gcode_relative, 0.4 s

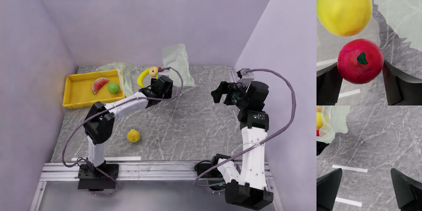R 287 -296 314, 90 23 -37, 18 -97 -17, 84. L 409 -29 158, 81 -20 -56, -20 -98 5, 63. Camera -177 8 952, 52 -1 -85, -1 -100 1

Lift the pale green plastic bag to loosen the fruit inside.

T1 G91 G1 X0.0 Y0.0 Z0.0 A0.0 B0.0 C0.0 S84.7
T2 G91 G1 X25.6 Y37.4 Z73.3 A-4.5 B0.9 C6.4 S56.4
